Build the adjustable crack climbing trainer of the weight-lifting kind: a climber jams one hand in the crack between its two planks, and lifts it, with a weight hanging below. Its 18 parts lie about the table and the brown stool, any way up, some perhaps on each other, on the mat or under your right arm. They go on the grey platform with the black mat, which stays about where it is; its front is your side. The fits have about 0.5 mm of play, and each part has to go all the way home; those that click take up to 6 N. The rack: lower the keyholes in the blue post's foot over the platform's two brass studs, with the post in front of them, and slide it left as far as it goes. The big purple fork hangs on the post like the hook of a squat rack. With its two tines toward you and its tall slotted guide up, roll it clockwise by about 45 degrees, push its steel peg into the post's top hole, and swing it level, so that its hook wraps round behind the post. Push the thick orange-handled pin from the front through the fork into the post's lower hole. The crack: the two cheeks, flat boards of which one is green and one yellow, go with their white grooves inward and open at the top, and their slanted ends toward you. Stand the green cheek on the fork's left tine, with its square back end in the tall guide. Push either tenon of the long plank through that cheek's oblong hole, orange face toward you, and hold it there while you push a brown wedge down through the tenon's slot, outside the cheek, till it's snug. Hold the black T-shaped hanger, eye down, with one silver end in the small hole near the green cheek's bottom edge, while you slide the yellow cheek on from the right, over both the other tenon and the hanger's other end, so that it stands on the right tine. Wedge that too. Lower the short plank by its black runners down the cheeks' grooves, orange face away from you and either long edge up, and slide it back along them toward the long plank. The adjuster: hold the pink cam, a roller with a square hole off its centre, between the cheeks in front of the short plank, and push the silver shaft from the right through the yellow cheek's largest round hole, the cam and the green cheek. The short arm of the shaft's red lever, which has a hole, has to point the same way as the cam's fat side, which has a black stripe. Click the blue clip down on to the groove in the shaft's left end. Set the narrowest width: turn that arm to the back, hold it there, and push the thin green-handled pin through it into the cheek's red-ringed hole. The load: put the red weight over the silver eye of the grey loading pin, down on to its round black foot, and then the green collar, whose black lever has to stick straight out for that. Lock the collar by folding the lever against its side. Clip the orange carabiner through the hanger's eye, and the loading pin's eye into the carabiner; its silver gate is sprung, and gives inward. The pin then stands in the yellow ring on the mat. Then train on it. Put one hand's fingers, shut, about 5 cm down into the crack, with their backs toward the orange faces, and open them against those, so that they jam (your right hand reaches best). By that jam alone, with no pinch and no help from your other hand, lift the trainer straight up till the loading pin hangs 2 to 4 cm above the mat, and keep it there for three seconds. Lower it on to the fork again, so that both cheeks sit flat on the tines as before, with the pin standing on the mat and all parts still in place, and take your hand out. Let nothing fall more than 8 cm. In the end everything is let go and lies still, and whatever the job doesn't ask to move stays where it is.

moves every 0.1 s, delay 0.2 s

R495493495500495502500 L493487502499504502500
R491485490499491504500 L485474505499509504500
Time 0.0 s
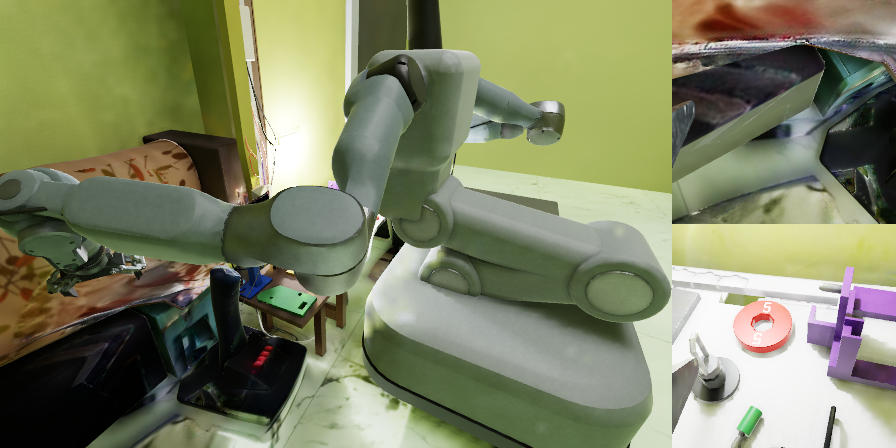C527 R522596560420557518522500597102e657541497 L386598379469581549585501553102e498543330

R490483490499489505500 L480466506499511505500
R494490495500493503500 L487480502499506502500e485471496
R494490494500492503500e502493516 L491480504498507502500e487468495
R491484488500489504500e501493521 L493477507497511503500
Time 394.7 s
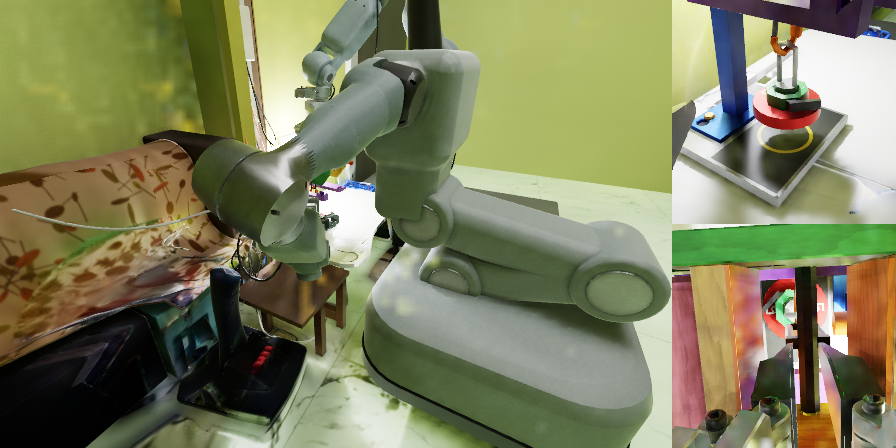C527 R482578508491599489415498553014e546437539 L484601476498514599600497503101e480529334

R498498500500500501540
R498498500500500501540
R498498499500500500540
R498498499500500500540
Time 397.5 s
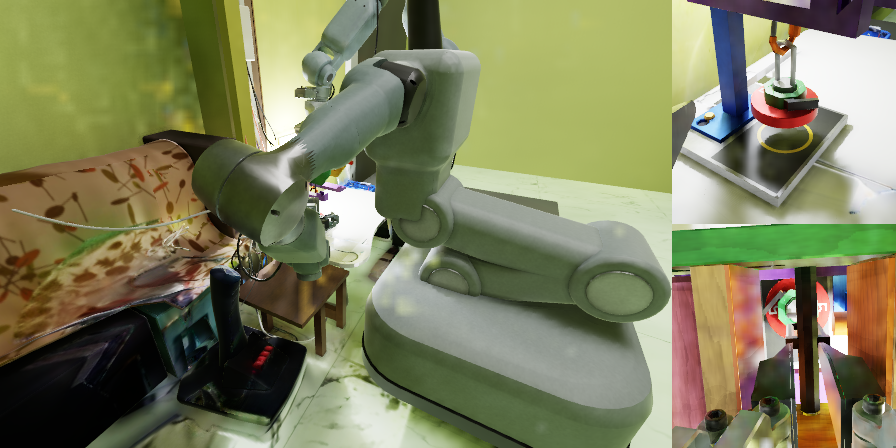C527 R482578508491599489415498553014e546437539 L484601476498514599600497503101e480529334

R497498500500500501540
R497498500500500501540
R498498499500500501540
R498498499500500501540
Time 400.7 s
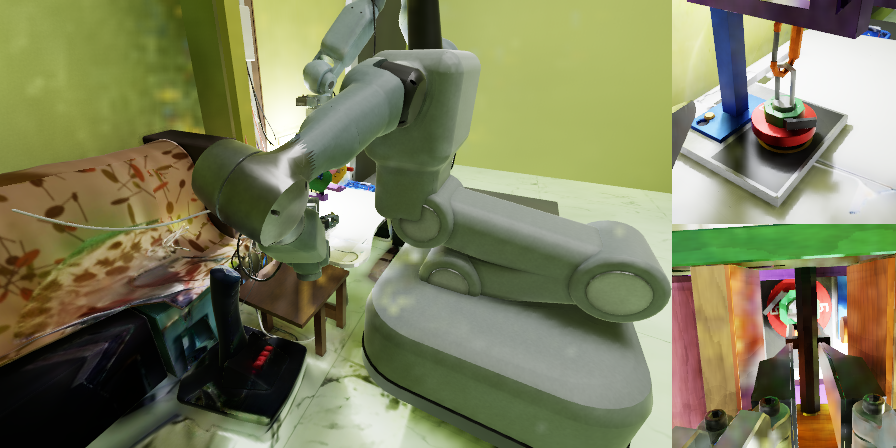C527 R482584508491599489415498552014e542440540 L484601476498514599600497503101e480529334

R500502498500500501540
R500502498500499501540
R500503498500499500540
R499503499500500500540e498505506
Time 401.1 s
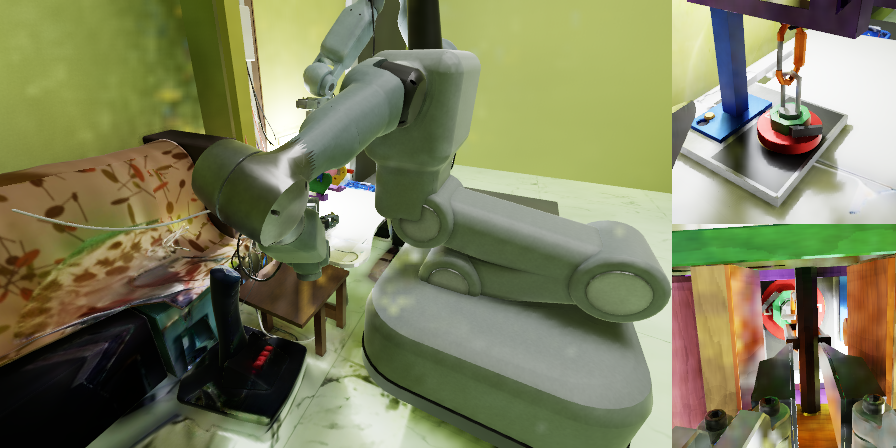C527 R482585508491599489415498552014e541441541 L484601476498514599600497503101e480529334

R497502500500500500540e499505506
R497501500499500501540
R497502500499500501540
R497502500500500500540
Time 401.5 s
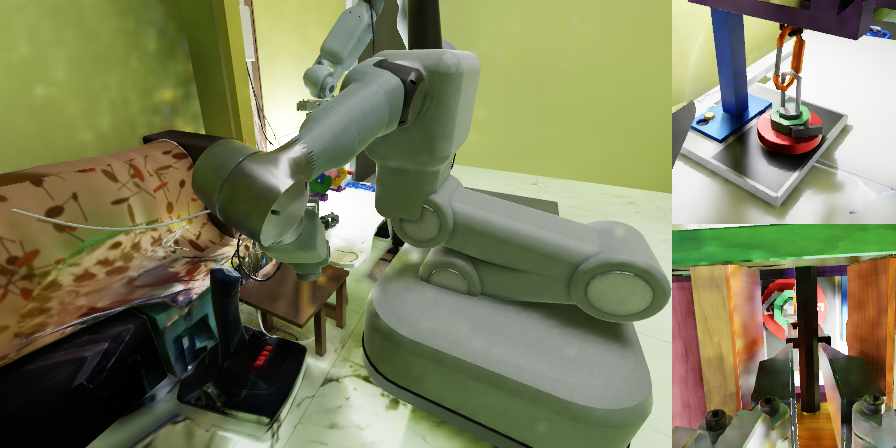C527 R482587508491599489415498552014e540442542 L484601476498514599600497503101e480529334

R498502499500500500540
R498502499500500500540
R498503499500500500540
R498502499500500501486
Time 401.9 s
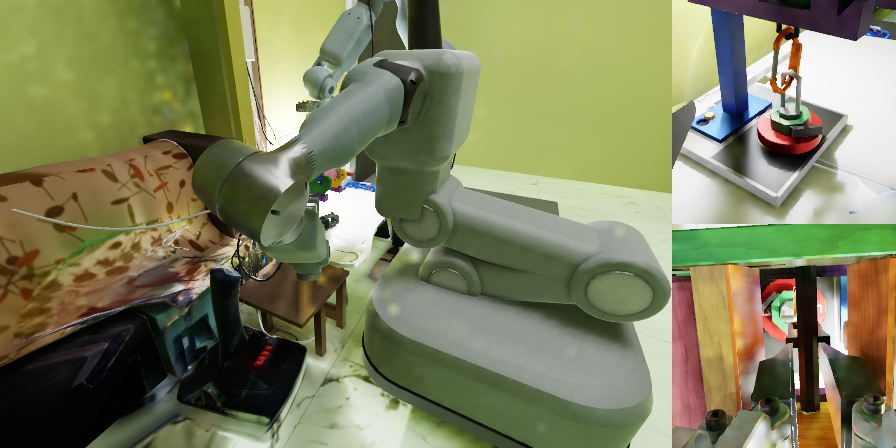C527 R482587508491599489415498552014e539443542 L484601476498514599600497503101e480529334

R499501499500499501486
R500501499499499500489
hold
hold
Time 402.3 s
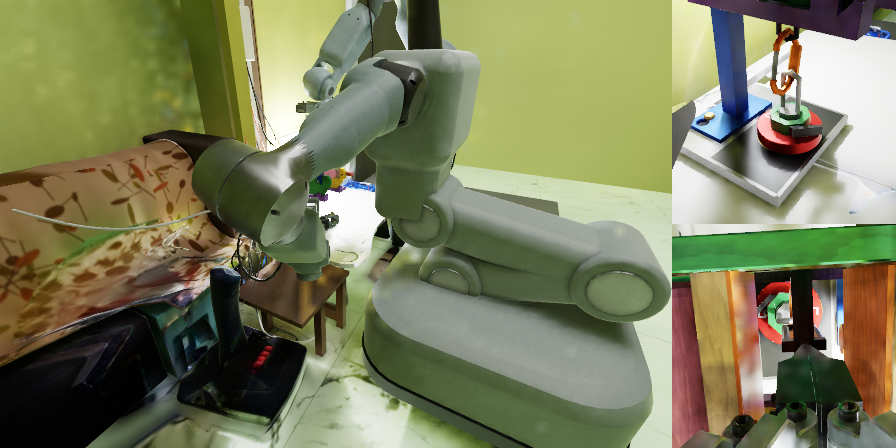C527 R481588508491599489414498552000e539443543 L484601476498514599600497503101e480529334

hold
R500494500
R500489500
R499477500
R499467499
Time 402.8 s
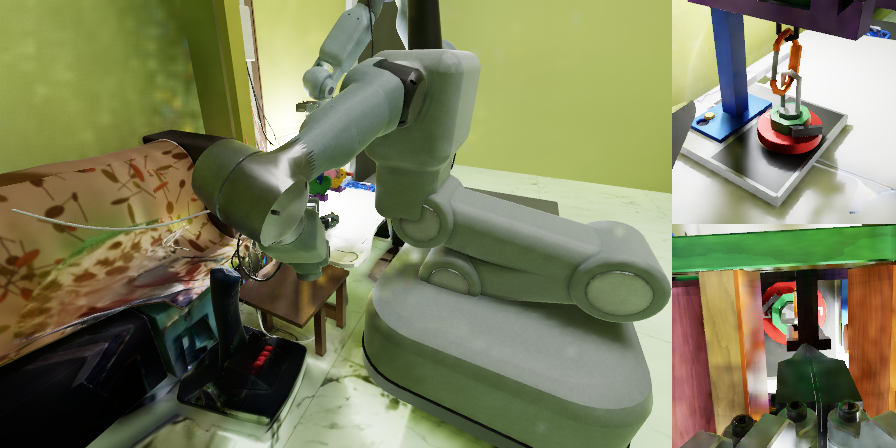C527 R481587508491599488414499552000e540442543 L484601476498514599600497503101e480529334

R497462500
R497461500
R497466500501500501540
R497471500501500501540
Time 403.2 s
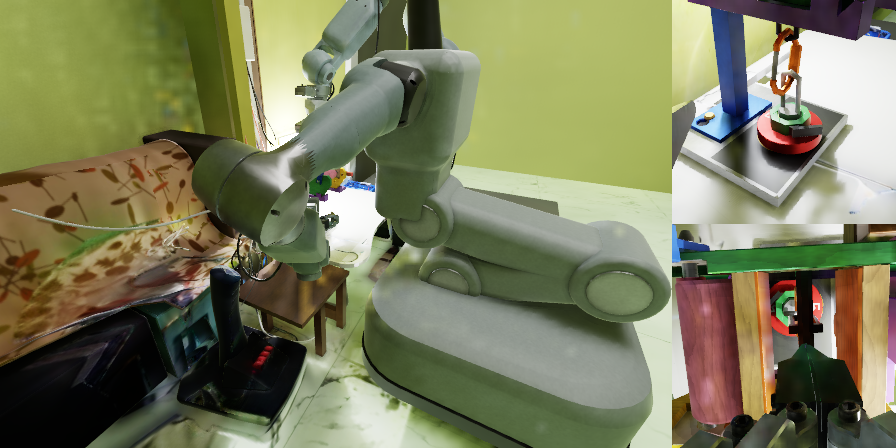C527 R482575508492599488414499552000e548437540 L484601476498514599600497503101e480529334

R498474501500500501540
R498474501500500501540e516488484
R498484500500500501540e509490485
R498495502501500500540
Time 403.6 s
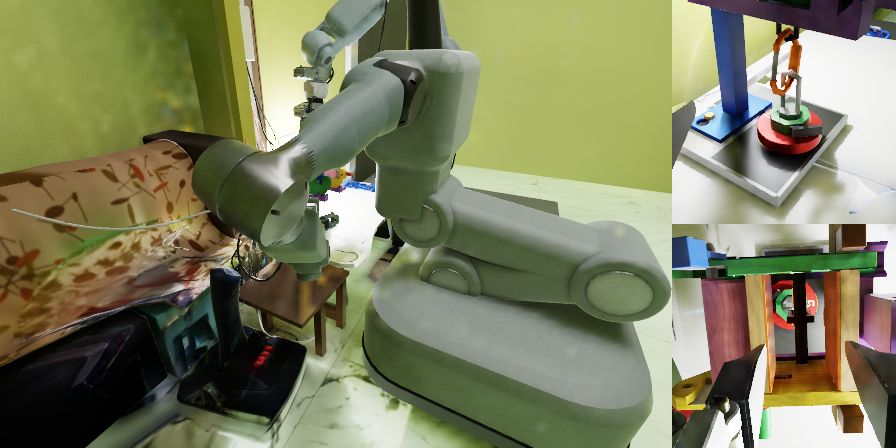C527 R482563508491599488414499552046e556433538 L484601476498514599600497503101e480529334

R500500501501501500534
R500500500501500500521
R501500500500500500510
hold
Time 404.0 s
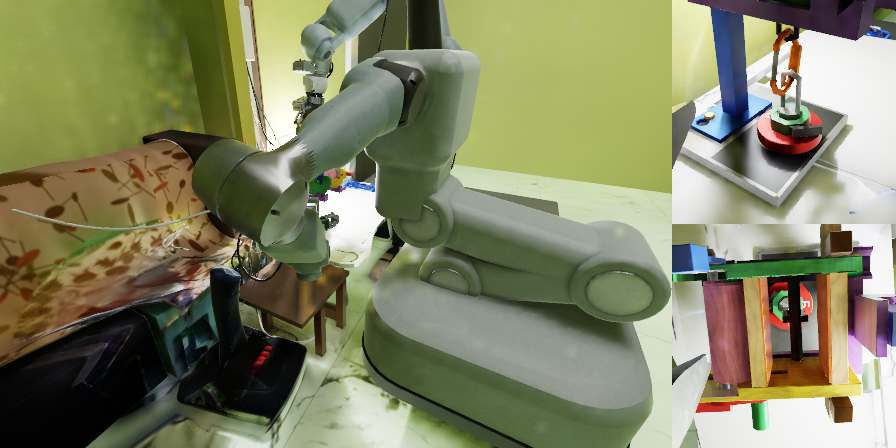C527 R481561508491599488415498552095e558431534 L484601476498514599600497503101e480529334

hold
hold
hold
hold
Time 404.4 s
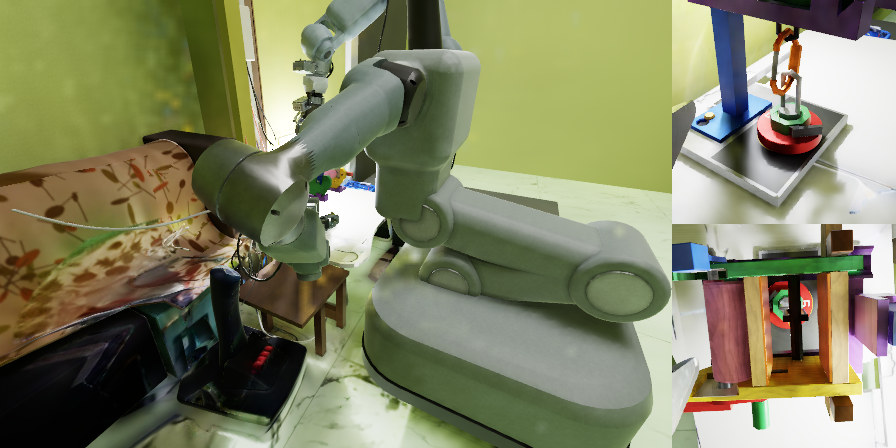C527 R481560508491599488415498552101e558431534 L484601476498514599600497503101e480529334

hold
hold
hold
hold
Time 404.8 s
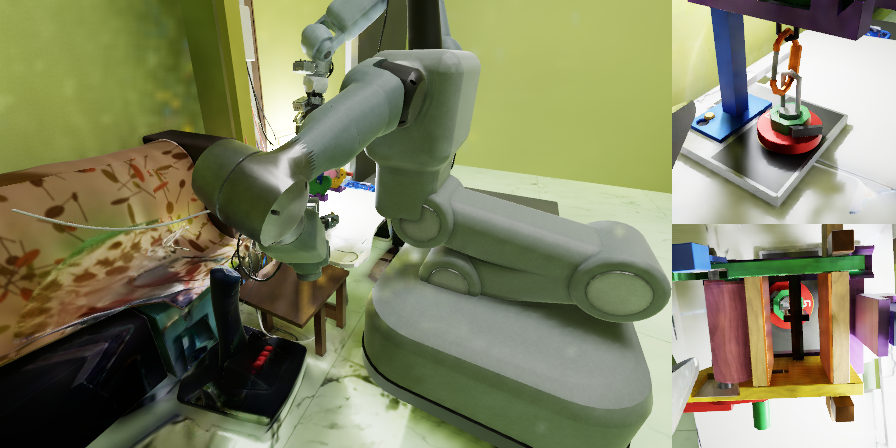C527 R481561508491599488415498552101e558431534 L484601476498514599600497503101e480529334

hold
hold
hold
hold
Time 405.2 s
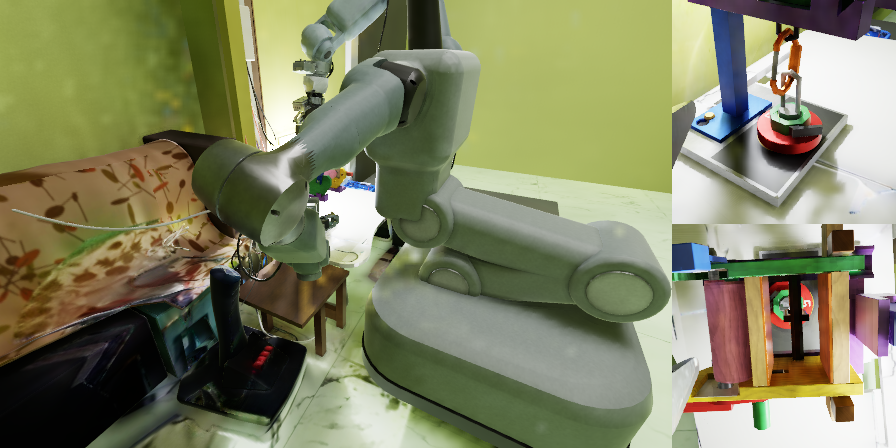C527 R481561508491599488415498552101e558431534 L484601476498514599600497503101e480529334

hold
hold
hold
hold
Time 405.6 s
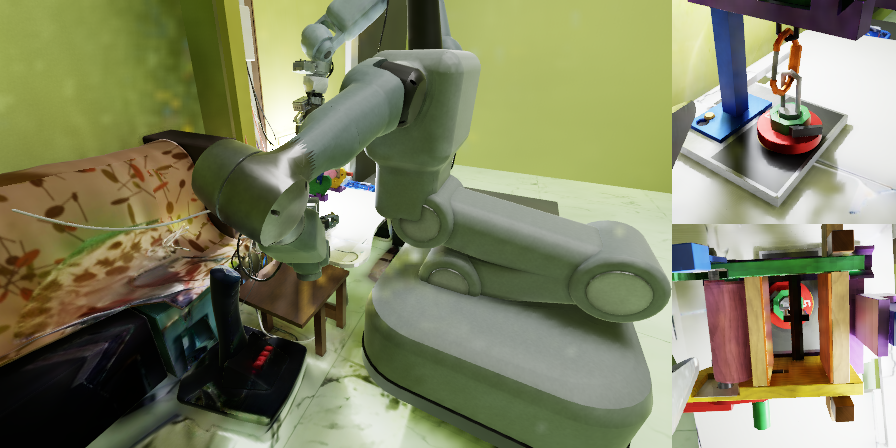C527 R481561508491599488415498552101e558431534 L484601476498514599600497503101e480529334

done
